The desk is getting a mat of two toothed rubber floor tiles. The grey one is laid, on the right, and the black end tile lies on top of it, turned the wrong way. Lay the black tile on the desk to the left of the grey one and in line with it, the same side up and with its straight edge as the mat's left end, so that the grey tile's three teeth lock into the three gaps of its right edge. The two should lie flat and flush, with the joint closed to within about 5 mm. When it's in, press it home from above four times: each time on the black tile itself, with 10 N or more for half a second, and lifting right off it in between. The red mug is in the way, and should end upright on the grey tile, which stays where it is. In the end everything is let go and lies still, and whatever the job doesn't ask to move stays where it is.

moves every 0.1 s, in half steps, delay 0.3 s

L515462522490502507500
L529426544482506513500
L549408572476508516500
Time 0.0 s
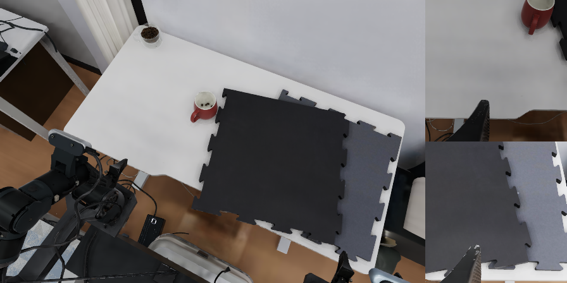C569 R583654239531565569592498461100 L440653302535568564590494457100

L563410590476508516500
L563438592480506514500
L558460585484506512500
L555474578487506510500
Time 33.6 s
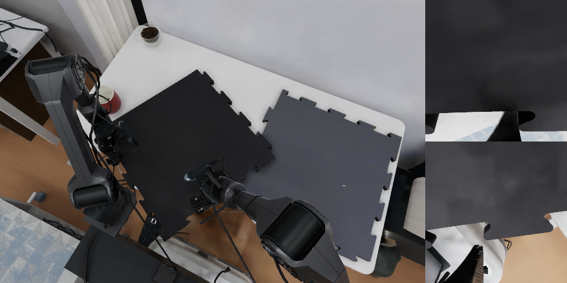C569 R503720284498600504586500551097 L411739327485597481558493419066

R490494483501488502500
R491494486501490502500
R496494491501494502500
R498494496
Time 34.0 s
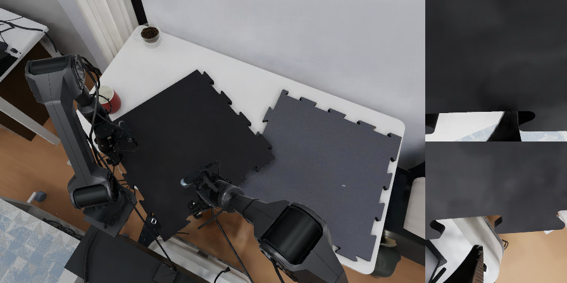C569 R501720282497600504583500555097 L411739327485597481558493419066

R501494497
R501494497
R501494497
R501496497
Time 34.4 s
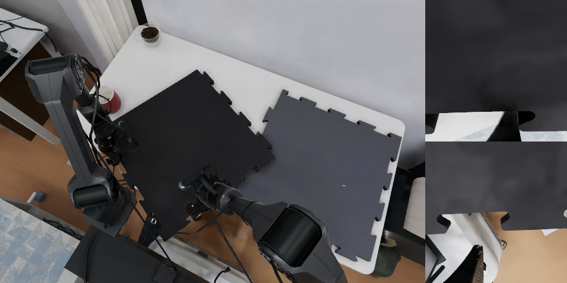C569 R501720281497600504582500558097 L411739327485597481558493419066

hold
hold
hold
hold
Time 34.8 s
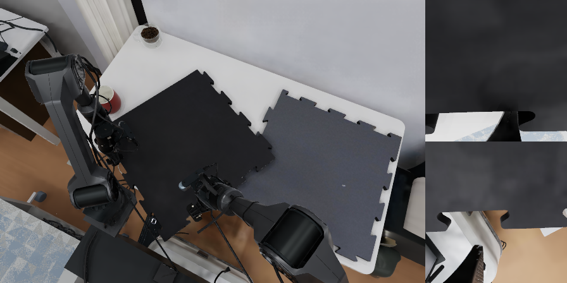C569 R501720281497600504581500559097 L411739327485597481558493419066

R501528497
R502554495500498500500
R502572495
R506576493
R506560493
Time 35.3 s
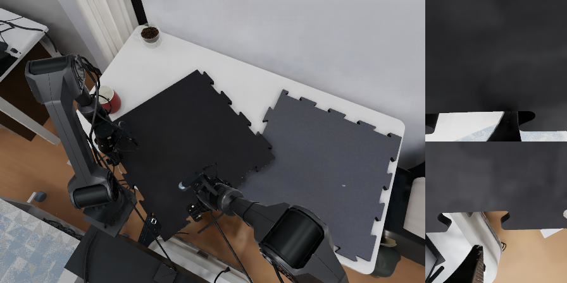C569 R500721281496600505581500559097 L411739327485597481558493419066

R505550496
R504542498
R504540498
R502534499
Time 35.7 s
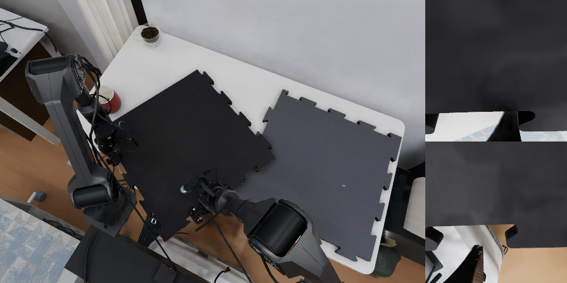C569 R501730280495600505581501559097 L411739327485597481558493419066

R501528502
R499524503
R495518509
R493514512
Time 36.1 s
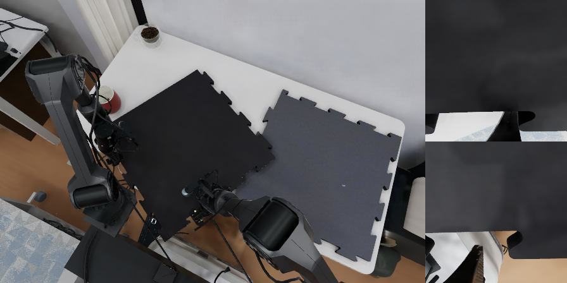C569 R501736279496600504580501559097 L411739327485597481558493419066

R493510512
R497508508
R504508503
R504508503
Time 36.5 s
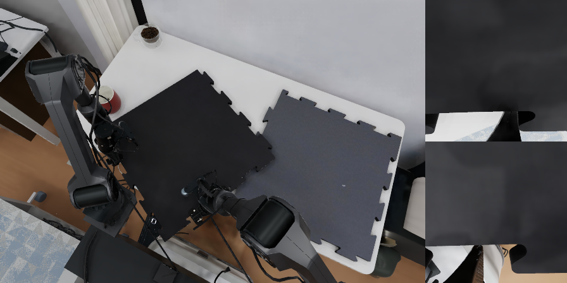C569 R500737281495600505580501559097 L411739327485597481558493419066

R504508503
R504508503
R503508501
R503504501
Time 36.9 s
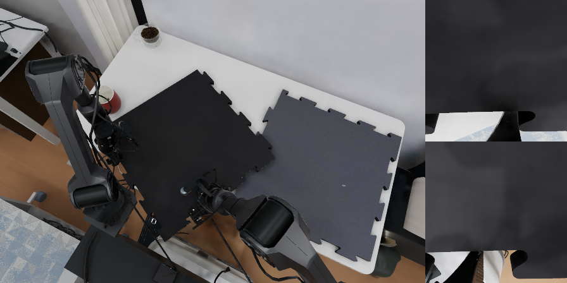C569 R500737281495600505581501559097 L411739327485597481558493419066

hold
hold
hold
R500500500500498500460
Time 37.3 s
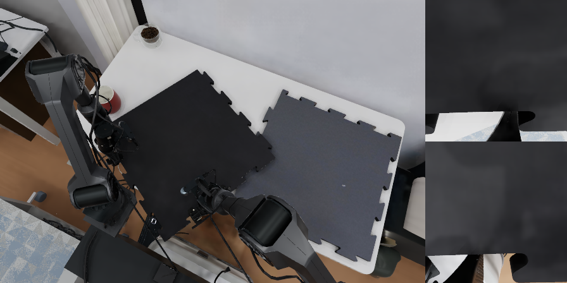C569 R500738281496600504580500559097 L411739327485597481558493419066

R500500500500498500460
R498500501501498502460
R498500501501498502460
R498500501501500502460
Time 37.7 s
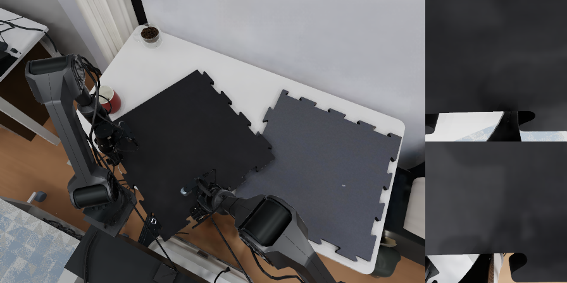C569 R500738281497600504580500560065 L411739327485597481558493419066

R497500499501500502460
R488478508502500504490 L498494501497500499490
R481460516503500505490 L498490501496500500490
R482458518503500505490 L498490501
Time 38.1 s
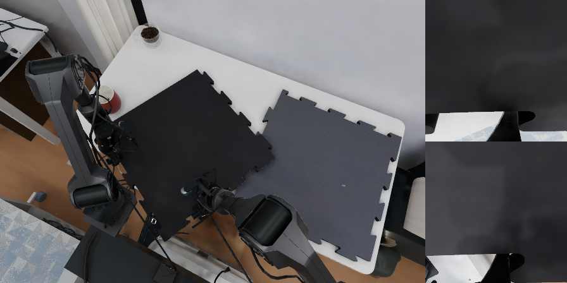C569 R500738281497600504580500560065 L411739327485597481558493419066

R482450518503500505490 L498486501496502500490
R481442520503500505490 L499484503496500500490
R480436523503500505490 L500482504
R482438524503498505490 L504488503496502497490
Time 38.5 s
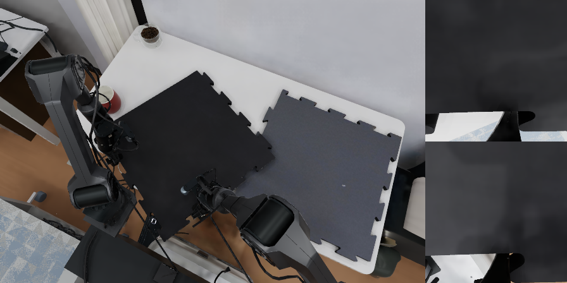C569 R500737281496600503580501560065 L410739326485596479558491419066

R493438519499498503490 L508492498496498495490
R501438515496496497490 L510490498495498494490
R505448511496496497490 L510494498496498495490
R508460507498496496490 L510500498
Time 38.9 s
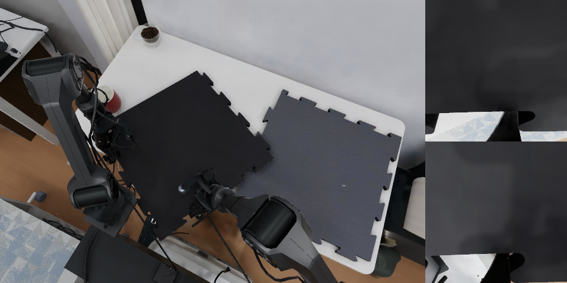C569 R498734281494600501581504558065 L409735328483596477557491418066

R512472506498496496490 L509504496
R512476503497496495490 L509504496
R513476505497496495490 L509506496
R513476505497496495490 L509506496
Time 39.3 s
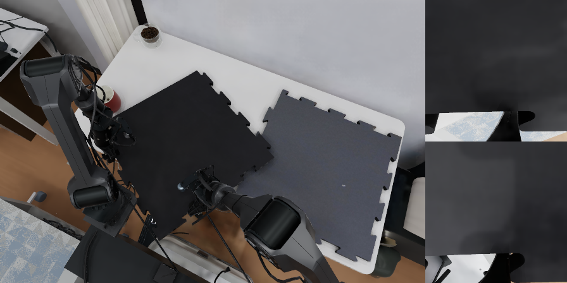C569 R498731281495600499581505558065 L409734328483595475557489418066

R512476506498496496490 L510506498
R511476504 L508504498
R511476504 L508504498
R509478505 L506504499
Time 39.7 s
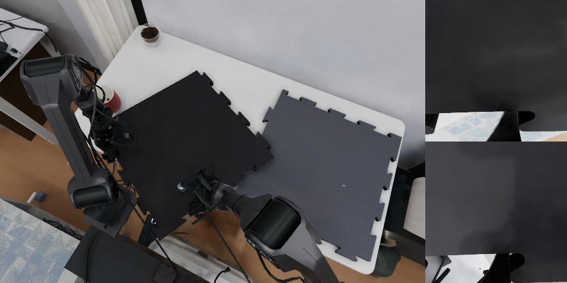C569 R498731281495600498581505558065 L409734328483595475557488419066

R506482504 L504504500
R501486502 L502504504
R499488503 L500504504
R496488502 L498502505
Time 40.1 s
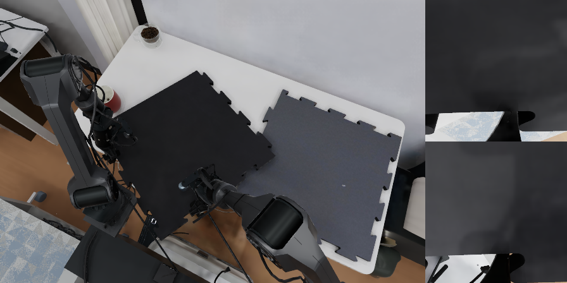C569 R499730281496600498581504559065 L410734327484595474558487419066

R496490502 L498500505
R496492502 L496500506
R494492501 L497500508
R495494503 L497500508
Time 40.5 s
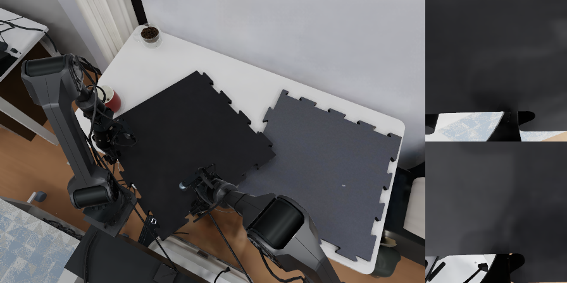C569 R500729281497600497580504560065 L410734326485595473558487420066

R494496501 L497500508
R495496503 L498500510
R495496503 L496500511
R495498503 L496500511
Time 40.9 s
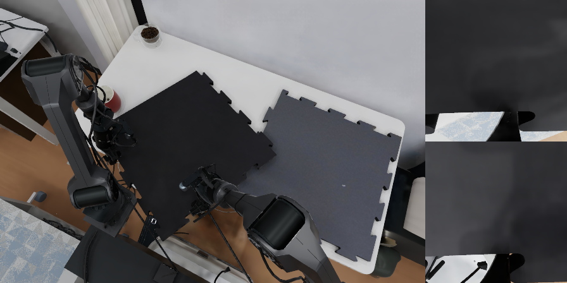C569 R500729281498600497580504560065 L410734326485595473558486420066

R495498503 L496500511
R495498503 L496500511
R497498504 L496500511
R497498504 L496500511
R496498502 L496500511
R496498502 L496500511
R496498502 L496500511
R497498504 L496500511
R497498504 L496500511
R496498502 L496500511
R500496509503498501490 L496500502502500499490
R501496515505498502490 L495500494500498500490
R508494523506494504490 L499498483498496501490
R514492529509492505490 L501498475496494502490
R517492536512490506490 L504498467495492503490
R521494543512488507490 L504496463494492505490
R518494551515488508490 L503496459492490506490
R518492560516486510490 L498494454492490506490
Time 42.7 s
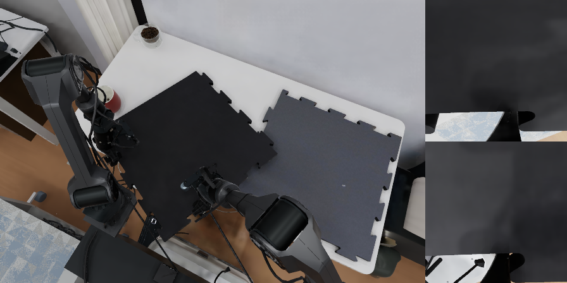C569 R503728281498600497579503562065 L412734324486595472560486421066

R508488569518486509490 L494492454489490505490
R505484580521486512490 L488492452487488506490
R502484583521486512490 L487490458486488507490
R504486589523486511490 L489490459486488509490
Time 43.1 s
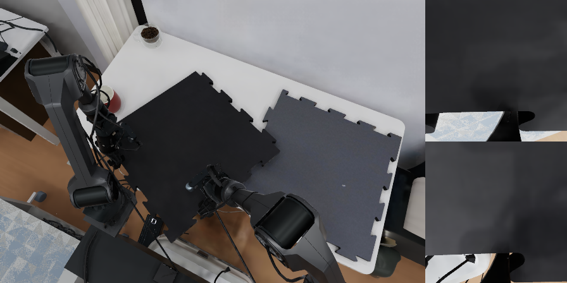C569 R506728281499600496577503564065 L414735322487595472562486423066

R507486594523484511490 L490492460488488508490
R510488600524484513490 L493492461488486508490
R511488603526484512490 L494492465488486508490
R509488604526486512490 L496494469490486507490
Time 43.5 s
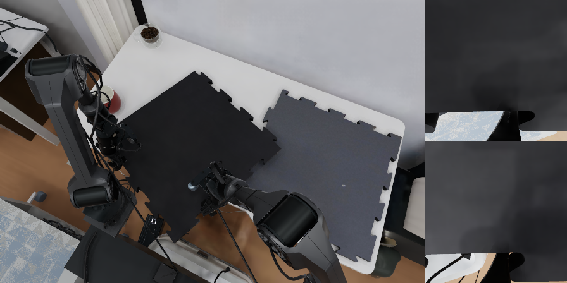C569 R508728282499600495575504566065 L415734320487595472564486424066

R510488606526486512490 L497494470490486507490
R511488608525486510490 L499494474491488504490
R512488609527486510490 L500494478491488504490
R512490609527488510490 L503496479491488504490
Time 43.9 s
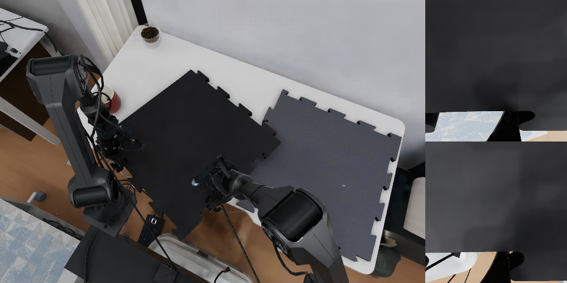C569 R511727286498600495571505570065 L416734319488595471567486428066

R512490609527488510490 L505496482493488503490
R513490611527488510490 L506496484493488503490
R513490611527488511490 L507496488494488505490
R514490613527490511490 L508496489495490504490
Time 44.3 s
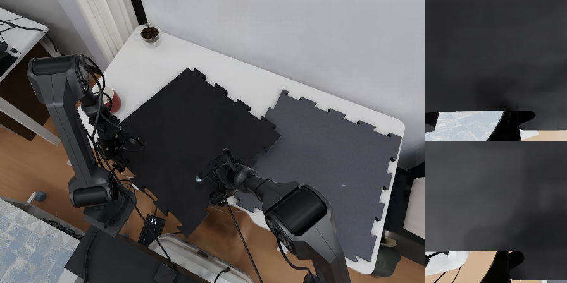C569 R514727290498600494567505574065 L418734318490595469572486432066

R512492614527490511490 L508498494495490504490
R512490614528490509490 L509498496496490502490
R512490614528490509490 L510498498496490502490
R512490614529492510490 L512500501499490503490
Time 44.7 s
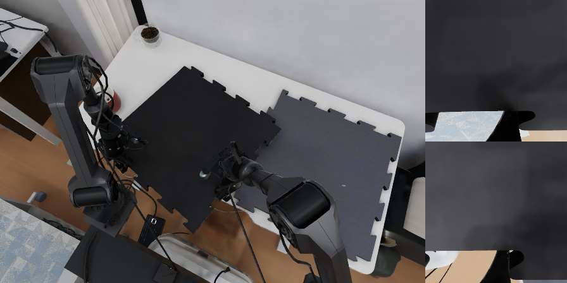C569 R517727294498600494564506577065 L420734318490594468575486435066

R513492616529492510490 L512500503499490503490
R515492617529492510490 L513500505499492503490
R514488617529492510490 L515500508501492502490
R515488617528492509490 L517502512501492502490
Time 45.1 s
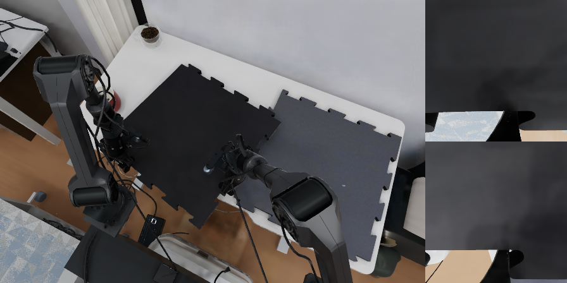C569 R520727298498600493560507579065 L422734318491594468578486438066

R515486617528492509490 L518502514503492501490
R515486617528492509490 L518502516503492501490
R515486615528494509490 L518504518504492500490
R515486615528494509490 L519504522504494500490
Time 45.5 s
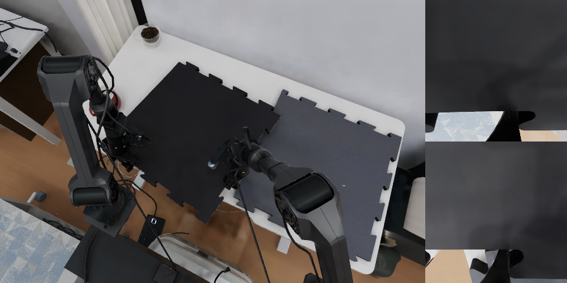C569 R524728304498600493557507582065 L424734318492594467581487442066

R515486615528494509490 L520504524504494500490
R517484616528494509490 L522504527506494499490
R517484616528494509490 L523504529506494499490
R516484614528494507490 L523506531508494498490
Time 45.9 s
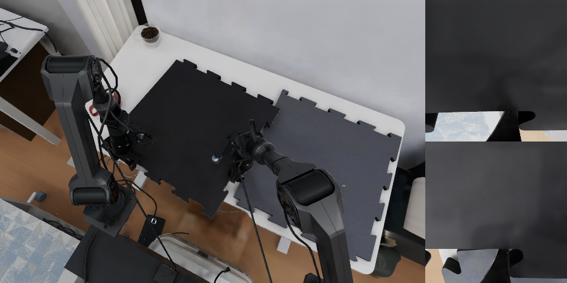C569 R527729310497600492552508585065 L427734319493594466584487446066

R516482614528494507490 L523506535508494498490
R517482611528494507490 L524506537510494498490
R517484607528494507490 L525506539510494498490
R517486601525496506490 L526508541510496498490
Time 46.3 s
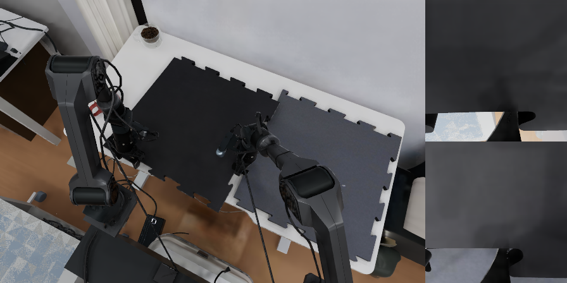C569 R530729315497600491549509587065 L429734321494594466586488450066

R512486592525498506490 L520508537510498498490
R510490582522498505490 L517508536511498499490
R510494573520498506490 L514508535513498498490
R510496568520498504490 L515508537513498498490
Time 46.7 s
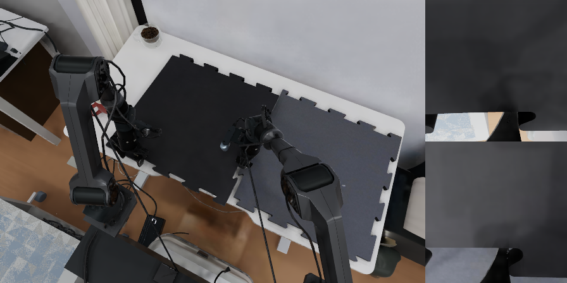C569 R534729321497599490545510589065 L433734322495594465588487454066

R514498562515498504490 L515508537513498498490
R515500555512498503490 L516508539513498498490
R512500549512500503490 L513508536513500498490
R510500544512500503490 L513508536512500497490
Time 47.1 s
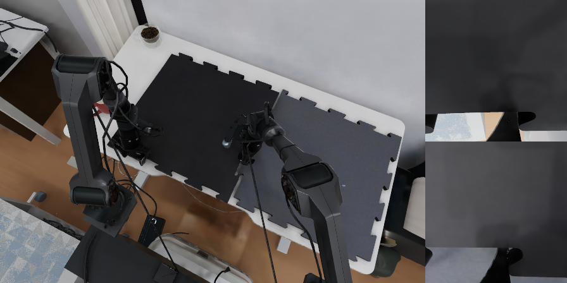C569 R535730324497599490543510589065 L434734323495594465589488455066

R510502540512500501490 L510508535512500497490
R509502538512500501490 L508508536512502497490
R506504537512502503490 L506508537513502498490
R506504535512502503490 L506508537513502498490
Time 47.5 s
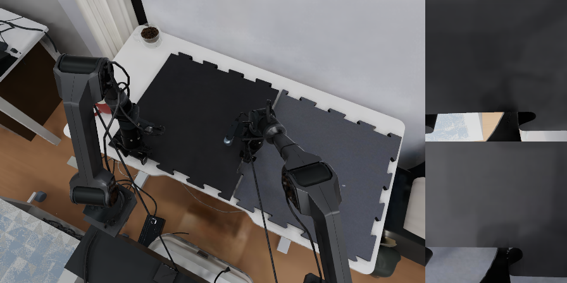C569 R536730325497599489542511590065 L435734323496594465589488457066

R506504535512502503490 L506508535513502498490
R506504535512502503490 L506508535513502498490
R506506535512502503490 L506508535513502498490
R505504533511502504490 L505506533513502498490
R504502531511502504490 L505506533513502498490
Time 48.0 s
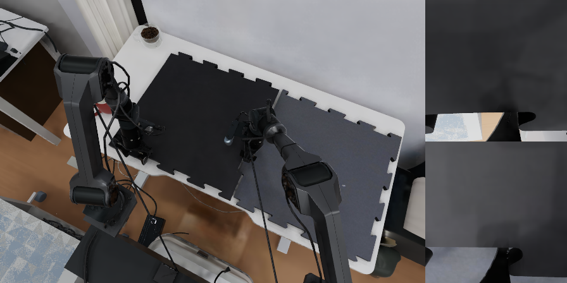C569 R536730326497599490542511590065 L435734323496593465589488457066

R505500529510502502490 L505504529512502497490
R502496523510502502490 L503502525510502498490
R502494519507502501490 L503500521510502498490
R501494517507502501490 L503500516507502497490
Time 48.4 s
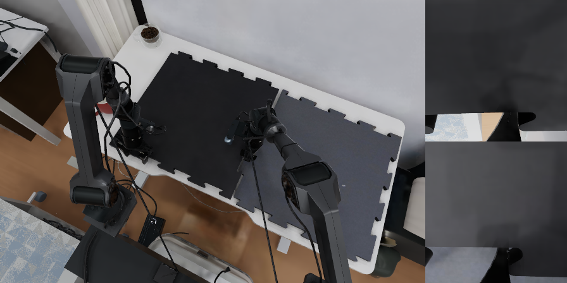C569 R537731327497599490542510590065 L436735324496594465590488457066

R502494514 L502500513505502497490
R501494511 L502498510
R502494508 L502498508
R501494506 L502498504
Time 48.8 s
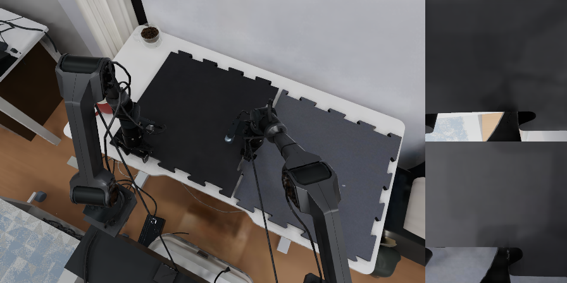C569 R537731329496600492542509590065 L436735326496594468590489457066

R500494504 L502498504
R502494504 L502498504
R502496504 L502498504
R502496504
R501496502
hold
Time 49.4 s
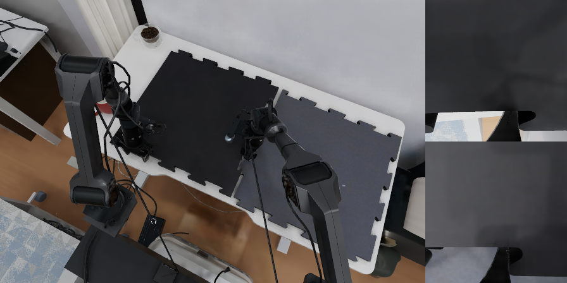C569 R537731329495600493542508591065 L436735326497595468590489457066

hold
hold
hold
hold
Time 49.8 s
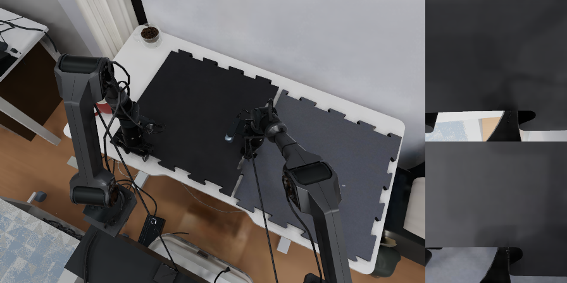C569 R537731329495600494542508590065 L436735327497595469590489457066

R505504491495500498490 L502500510504502500490
R509506482492500497490 L503500521508502498490
R511508477491502495490 L507500528511502499490
R514510473488502494490 L507500534513504498490
R515510471489504496490 L510500535511504499490
R517510470488504494490 L511500537511506499490
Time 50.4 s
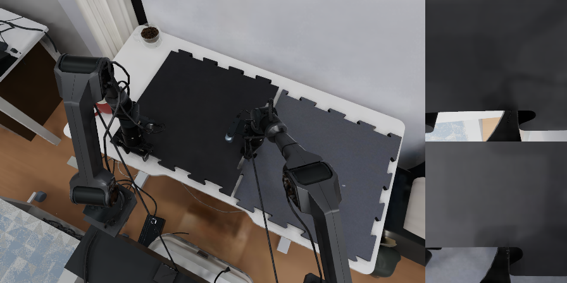C569 R537731330495600494542507590065 L436735327497595469590489457066

R518510467487504495490 L513500536511506499490
R519512465487504495490 L513502532511506499490
R518512463485504496490 L512502530508506498490
R517512461485504496490 L512502530508506498490
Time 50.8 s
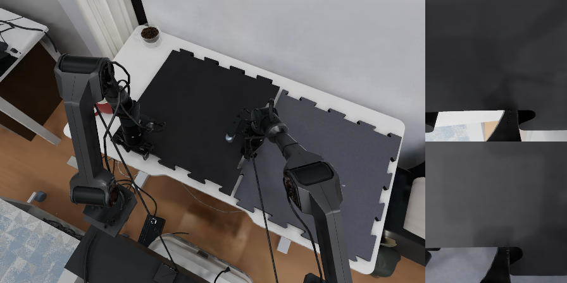C569 R537730330495600496543506590065 L436735328497595470589489456066

R517512461485504496490 L511502528508506498490
R516514459484504494490 L510502526508504498490
R514512465485502496490 L510502515504504500490
R510512471488502497490 L506502508
